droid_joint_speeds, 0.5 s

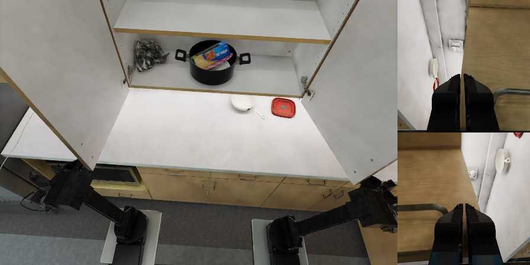R joints -84 20 21 -103 -100 136, 233 -591 354, 93 35 -8, -7 -4 -100, 3. L joints 83 12 40 102 -97 -128, 229 520 333, 95 -32 -6, 7 1 100, 3. Camera -176 42 1183, 56 1 -83, 5 -100 2

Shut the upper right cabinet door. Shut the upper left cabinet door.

[-0.10, -0.52, 0.97, 0.00, 0.00, -0.44, 0.97, 0.02, -0.40, 0.58, -0.03, -0.01, 0.18, 0.96]
